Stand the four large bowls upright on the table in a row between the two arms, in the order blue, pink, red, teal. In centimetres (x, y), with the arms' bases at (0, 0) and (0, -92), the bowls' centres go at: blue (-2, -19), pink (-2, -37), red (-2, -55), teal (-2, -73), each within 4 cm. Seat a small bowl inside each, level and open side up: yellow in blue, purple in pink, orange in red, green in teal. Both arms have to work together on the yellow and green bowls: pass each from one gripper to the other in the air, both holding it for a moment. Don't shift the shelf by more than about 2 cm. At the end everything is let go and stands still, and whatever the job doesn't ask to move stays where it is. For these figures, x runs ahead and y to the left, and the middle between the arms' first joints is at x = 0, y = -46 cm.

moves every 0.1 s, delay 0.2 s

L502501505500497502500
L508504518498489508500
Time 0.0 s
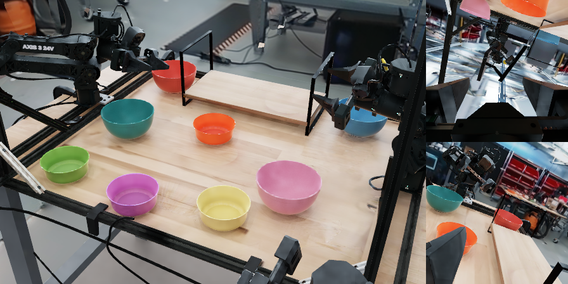C533 R562630517419495558554454571080 L461638557585506448548531582080

L513509535497479515500
L513514550496471521500
L507518561495466525500
L497519564494464526500
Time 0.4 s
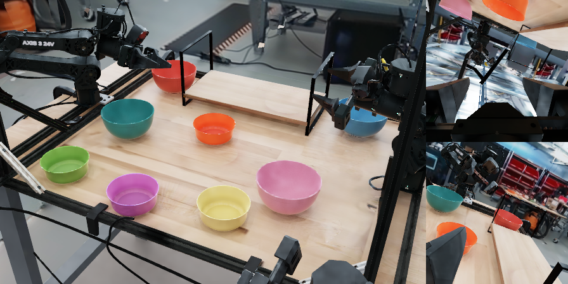C533 R562630517419495558554454571080 L465642569593521469520540589080

L487520562495464526500
L481518553496468524500
L480513540496475519500
L485507523497485511500
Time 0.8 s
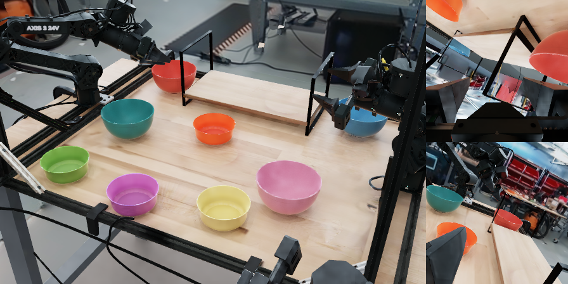C533 R562630517419495558554454570080 L462649593584553512462543582080

L493503509499494505500
L499501502
hold
hold
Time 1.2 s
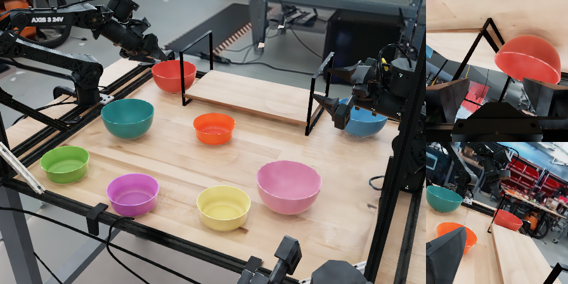C533 R562630517419494558554454570080 L458651598576562521447540575080

hold
L499501503499497501500
L496505510496490506500
L492511520493482511500
L488514527492475516500
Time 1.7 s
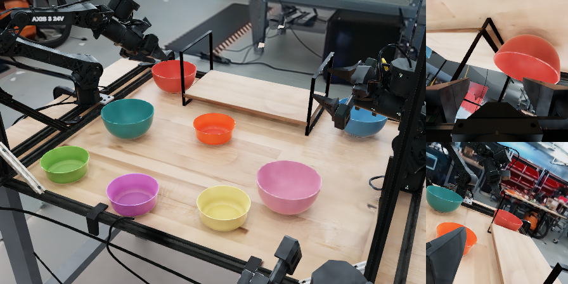C533 R562630517419494558554454570080 L457652600573564523442540571080

L485515530493471518500
L484514531495470518500
L484512528497473516500
L487509522499478513500
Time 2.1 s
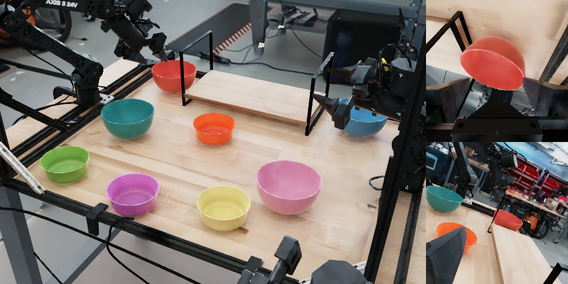C533 R562630517419494558554454570080 L452658611543582538412528540080

L491506514501486509500
L496502506501494504500
hold
hold
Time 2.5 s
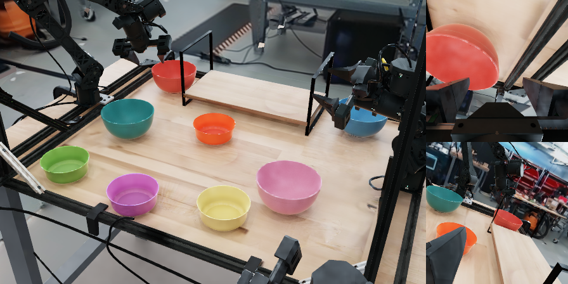C533 R562630517419494558554454570080 L448661618522587545403515520080

hold
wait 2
L502506502500500500460
L503511505500500500460
L503513506500500500473
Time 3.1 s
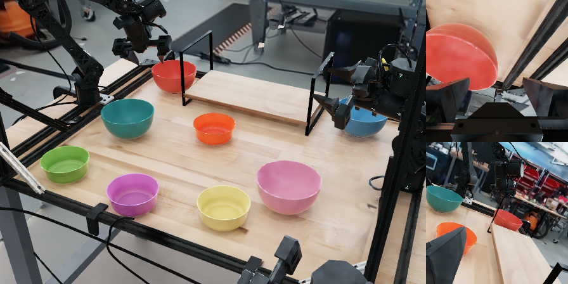C533 R562630517419494558554454570080 L448662618522587545403515520068

L503513507500500500492
L503513507
L503512506
L503511505
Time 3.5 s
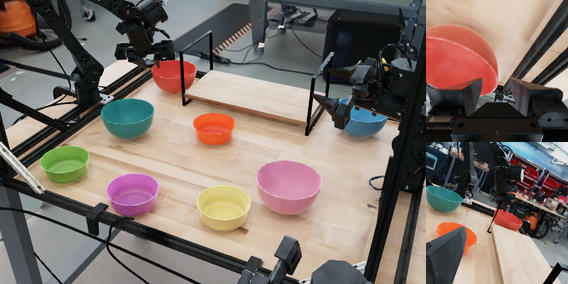C533 R562630517419494558554454570080 L449666620522587544403515520041

L502510505
L502509505
L501505503
L501501501500500500460
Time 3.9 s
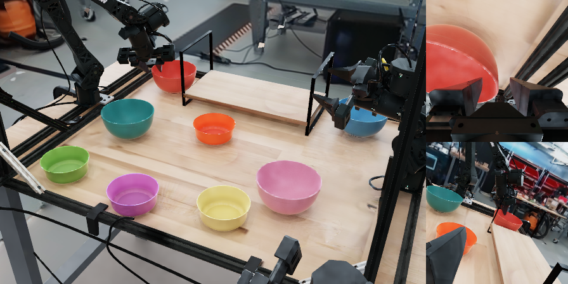C533 R562630517419494558554454570080 L451671622522587544403515519041

L500500499500500500460
L500500500500500500473
L500500500500500500493
hold
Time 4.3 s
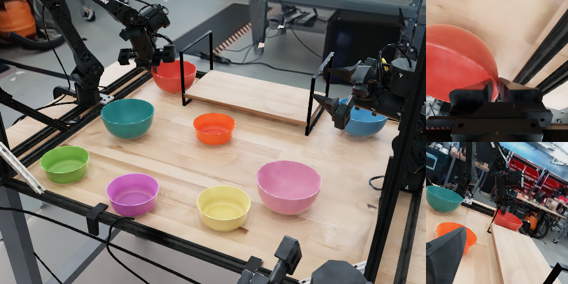C533 R562630517419494558554454570080 L451671623522587544403515520003

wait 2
L499494500
L499488500
L500484501
L501485500
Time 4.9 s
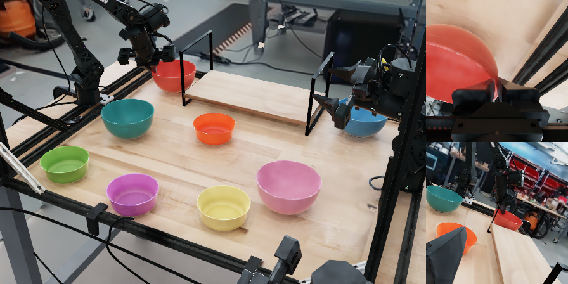C533 R562630517419494558554454570080 L450669623522587544403514520003

L501485500
L500485500
L500491500
L500497500
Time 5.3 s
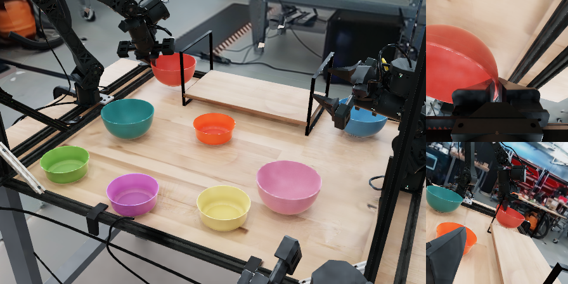C533 R562630517419494558554454570080 L451663623522587544403515520003

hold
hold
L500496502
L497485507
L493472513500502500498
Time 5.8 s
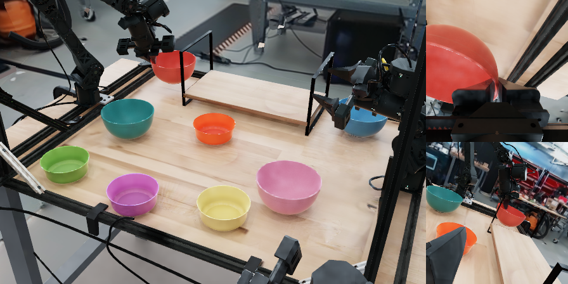C533 R562630517419494558554454570080 L451663623522587544403515520003

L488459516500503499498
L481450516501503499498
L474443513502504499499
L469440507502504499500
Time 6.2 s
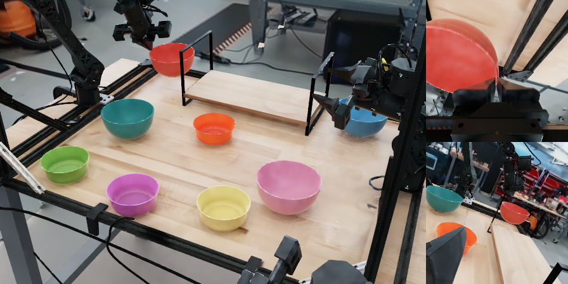C533 R562630517419494558554454570080 L446647629525586544404516522000

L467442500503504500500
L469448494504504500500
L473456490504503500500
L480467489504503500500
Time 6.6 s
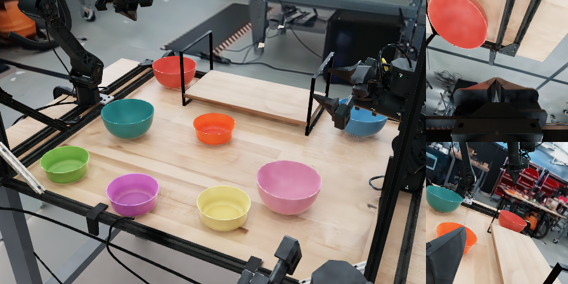C533 R562630517419494558554454570080 L434624630528584546405516528000

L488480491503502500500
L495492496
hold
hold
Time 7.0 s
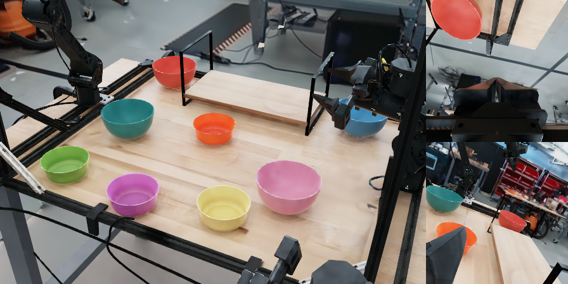C533 R562630517419494558554454570080 L428615627529582549406516531000

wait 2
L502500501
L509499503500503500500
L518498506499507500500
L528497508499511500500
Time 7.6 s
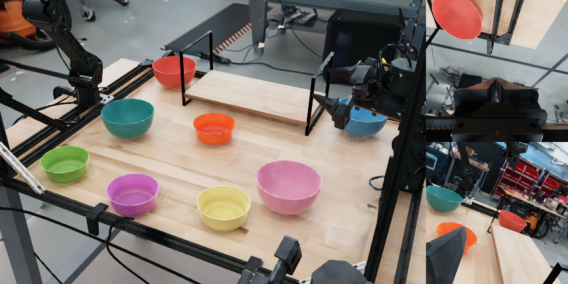C533 R562630517419494558554454570080 L429615627530582548407516533000

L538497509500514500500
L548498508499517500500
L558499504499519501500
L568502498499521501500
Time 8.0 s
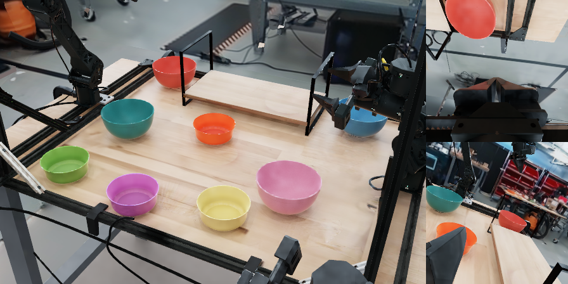C533 R562630517419494558554454570080 L444614630539583541414516549000

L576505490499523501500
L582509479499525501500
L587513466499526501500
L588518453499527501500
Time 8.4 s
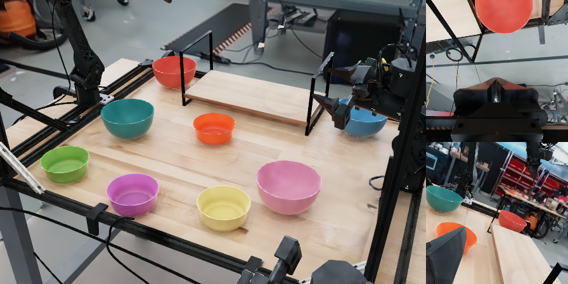C533 R562630517419494558554454570080 L473616627548584525434515574000

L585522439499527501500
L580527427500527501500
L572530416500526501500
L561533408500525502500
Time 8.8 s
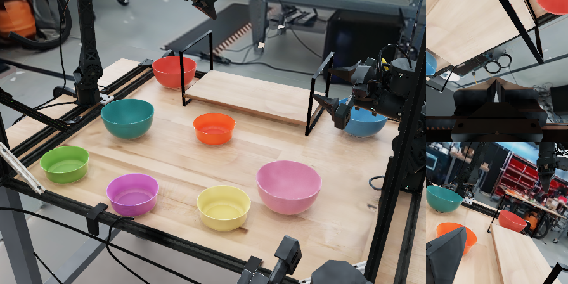C533 R562630517419494558554454570080 L507625604552585505466516593000

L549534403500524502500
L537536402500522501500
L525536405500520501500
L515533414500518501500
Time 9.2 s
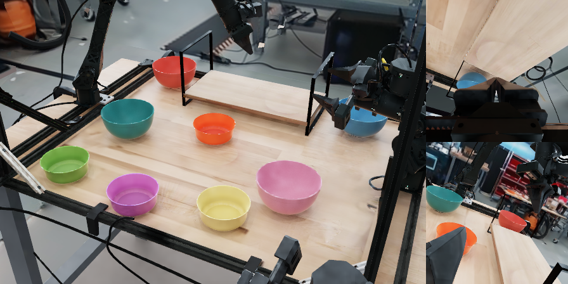C533 R562630517419494558554454570080 L528639565549586487499515599000

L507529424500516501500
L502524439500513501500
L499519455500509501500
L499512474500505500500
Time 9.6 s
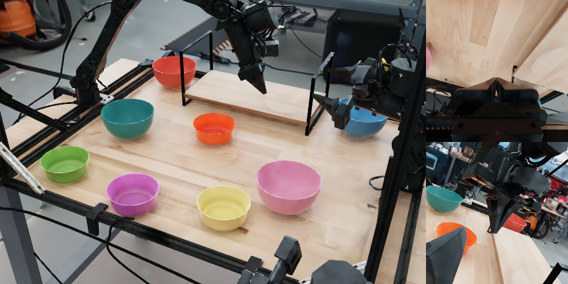C533 R562630517419494558554454570080 L531651535543587477521515597000

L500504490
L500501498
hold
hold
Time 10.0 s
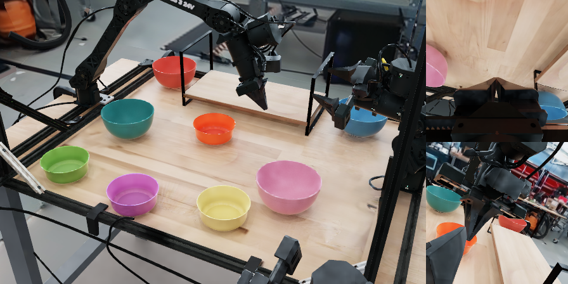C533 R562630517419494558554454570080 L531654528543587475525515595000

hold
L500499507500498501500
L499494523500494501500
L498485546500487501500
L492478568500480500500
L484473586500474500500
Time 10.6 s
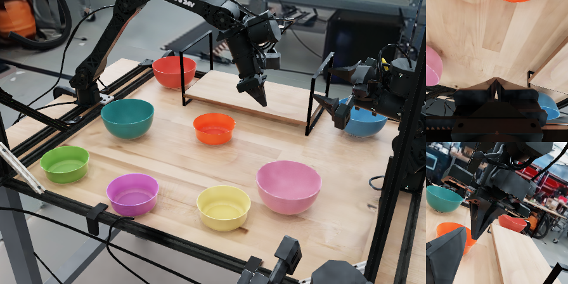C533 R562630517419494558554454570080 L531651537544587478518516597000

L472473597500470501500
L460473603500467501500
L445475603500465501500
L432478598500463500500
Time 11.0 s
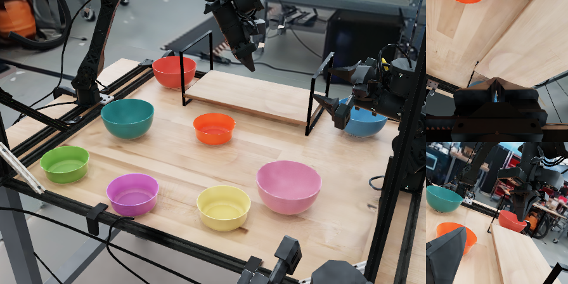C533 R562630517419494558554454570080 L521640574548588497478515596000

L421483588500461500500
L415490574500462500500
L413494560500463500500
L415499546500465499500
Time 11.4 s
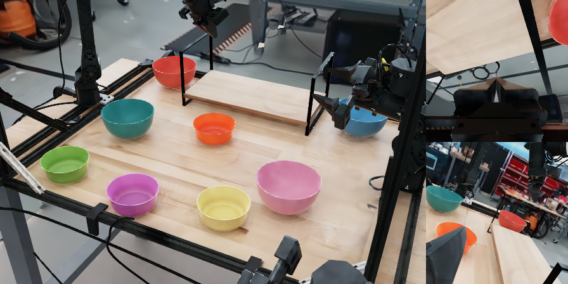C533 R562630517419494558554454570080 L491632610542588522432515572000

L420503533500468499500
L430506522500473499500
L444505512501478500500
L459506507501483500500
